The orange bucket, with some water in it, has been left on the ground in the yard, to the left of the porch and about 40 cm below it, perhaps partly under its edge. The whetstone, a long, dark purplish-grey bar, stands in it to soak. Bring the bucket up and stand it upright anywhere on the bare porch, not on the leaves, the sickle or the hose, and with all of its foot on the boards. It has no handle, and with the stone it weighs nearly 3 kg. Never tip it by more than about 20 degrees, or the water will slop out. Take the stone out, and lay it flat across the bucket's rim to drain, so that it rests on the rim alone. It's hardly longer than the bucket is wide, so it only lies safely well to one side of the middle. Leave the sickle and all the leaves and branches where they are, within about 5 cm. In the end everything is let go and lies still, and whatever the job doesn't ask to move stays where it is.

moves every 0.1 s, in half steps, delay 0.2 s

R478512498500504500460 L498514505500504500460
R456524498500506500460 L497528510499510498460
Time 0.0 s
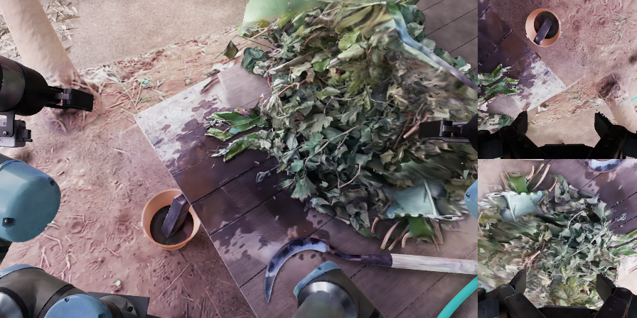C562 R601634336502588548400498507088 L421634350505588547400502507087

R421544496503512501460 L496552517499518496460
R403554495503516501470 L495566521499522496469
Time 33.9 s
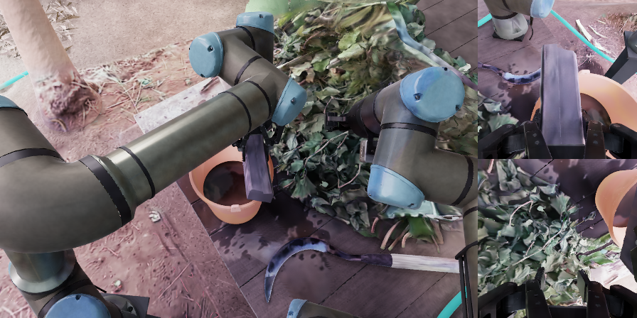C562 R563659356492591542400491500045 L515682347505585447400500491050

L501516502506502493490
L501512502
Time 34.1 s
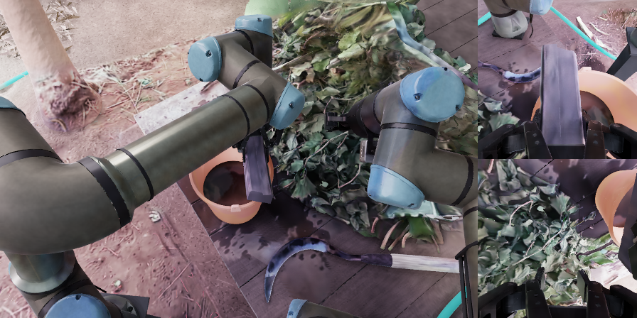C562 R563659356492591542400491500045 L516685347507586449400503492050

L500514500
L500506500
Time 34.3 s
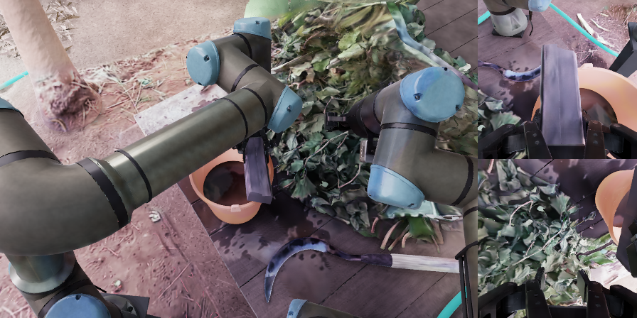C562 R563659356492591542400491500045 L516686347508586450400504492050

L499504498
L500500500500500500524
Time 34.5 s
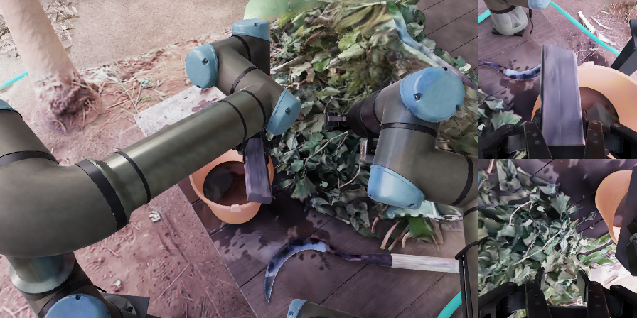C562 R563659356492591542400491500045 L516687347508586450400505492050

L500500500500500500524
L500500500500500500524
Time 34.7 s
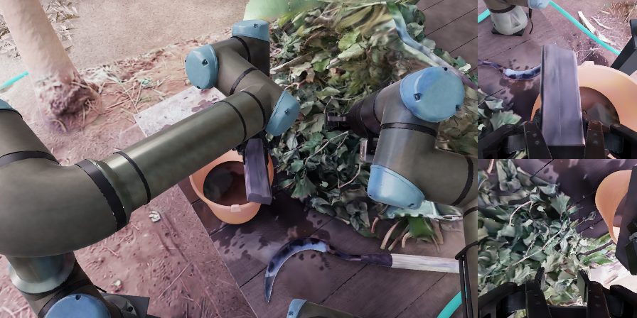C562 R563659356492591542400491500045 L516687347508586450400505492050

L500500500500500500521
L498502501500500500507
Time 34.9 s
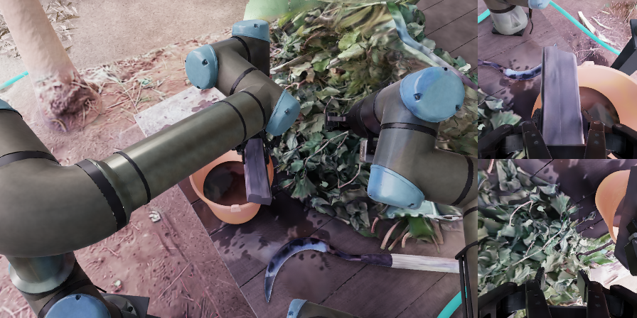C562 R563659356492591542400491500045 L516687347508586450400505492068

L498502501
hold
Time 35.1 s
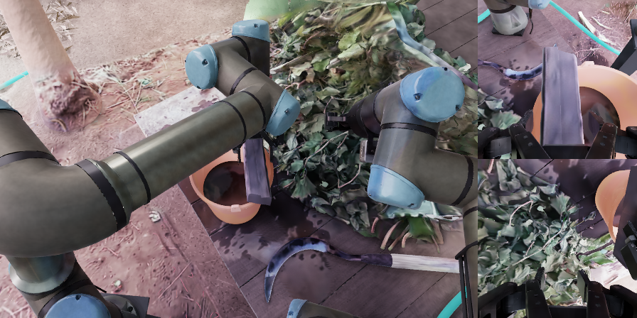C562 R563659356492591542400491500045 L516687347508586450400505492074

L499500498
hold
L498478507
L498456516
L497434525
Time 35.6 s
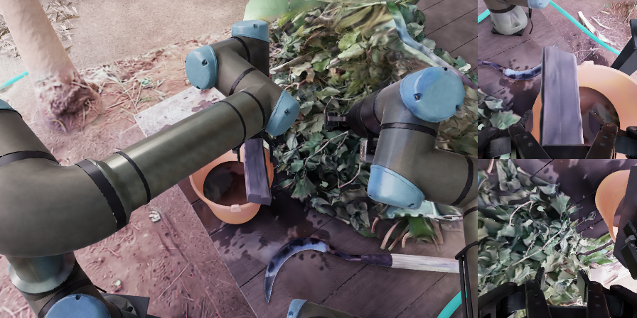C562 R563659356492591542400491500045 L516687347508586450400505492075

L496428527
L496420527
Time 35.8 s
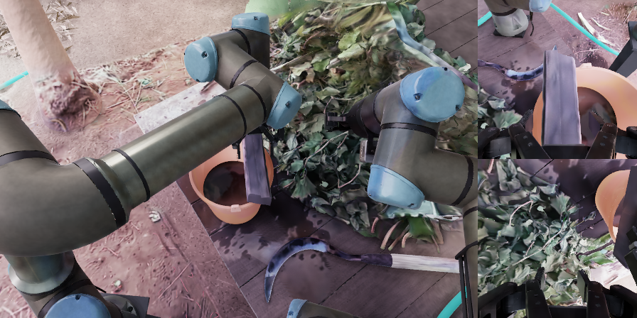C562 R563659356492591542400491500045 L515681349508586450400505492075

L497414525
L497406520
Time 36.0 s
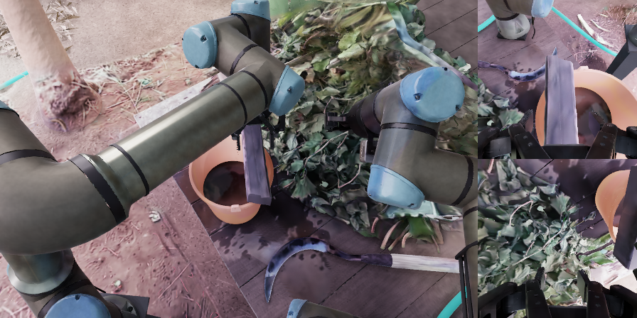C562 R563659356492591542400491500045 L515673352508586450400505492075

L498400518
L497414514
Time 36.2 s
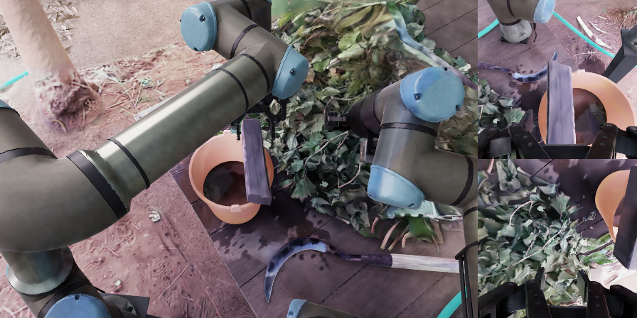C562 R563659356492591542400491500045 L515664354508586450400505492075

L498430511
L498464505
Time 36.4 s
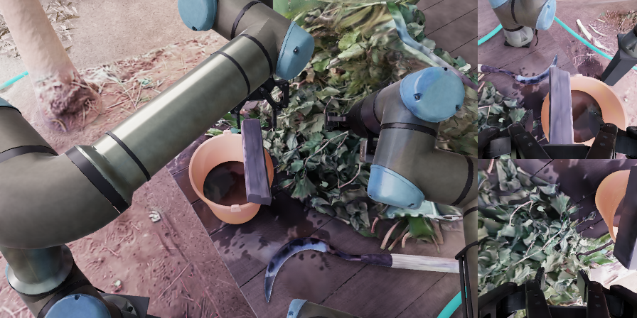C562 R563659356492591542400491500045 L515655355508586450400505492075

L499486503
hold
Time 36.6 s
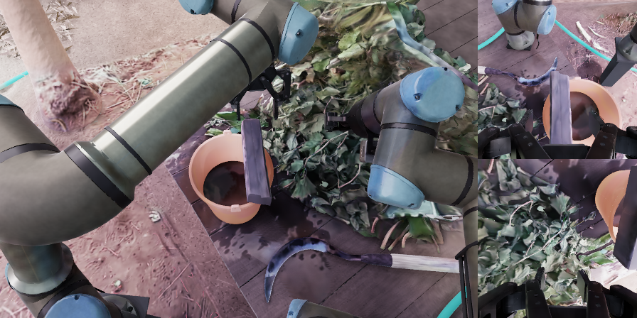C562 R563659356492591542400491500045 L514651356508586450400505492075

hold
hold
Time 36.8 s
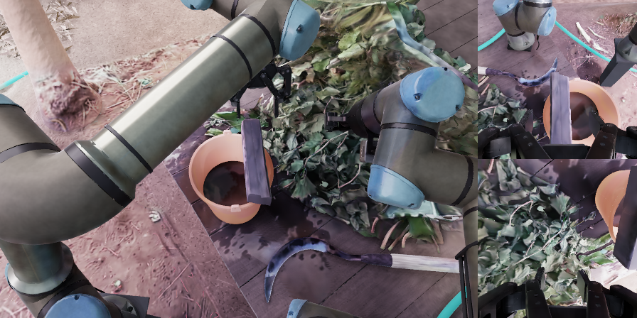C562 R563659356492591542400491500045 L514651356508586450400505492075

hold
hold
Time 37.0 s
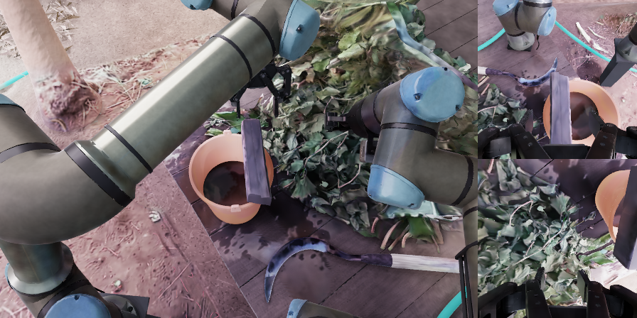C562 R563659356492591542400491500045 L514651356508586450400505492075

hold
hold
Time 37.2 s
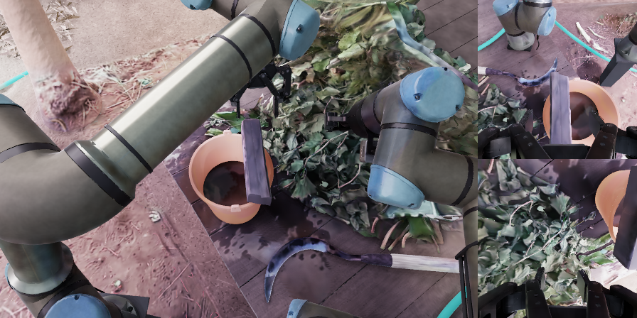C562 R563659356492591542400491500045 L514651356508586450400505492075

hold
hold
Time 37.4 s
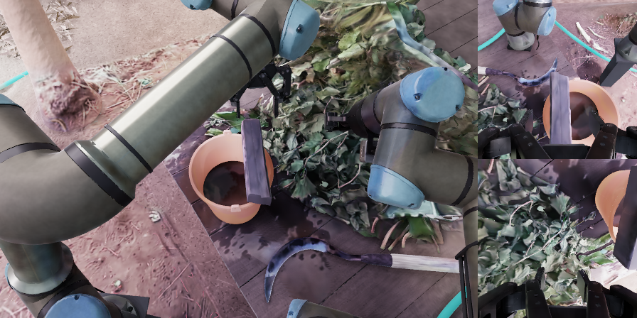C562 R563659356492591542400491500045 L514651356508586450400505492075

hold
hold
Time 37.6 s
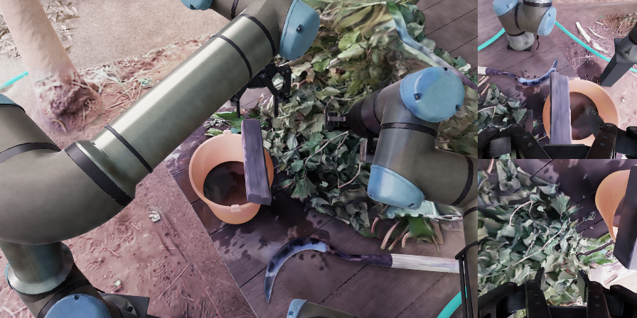C562 R563659356492591542400491500045 L514651356508586450400505492075

hold
hold
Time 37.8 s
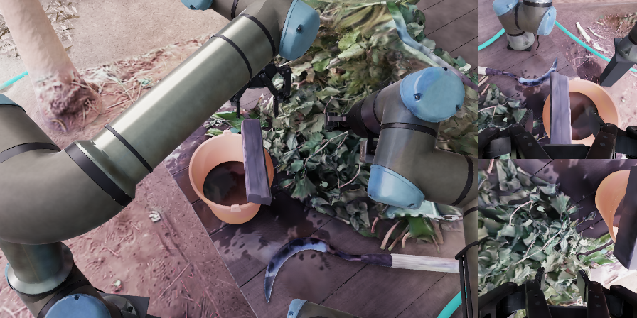C562 R563659356492591542400491500045 L514651356508586450400505492075

done
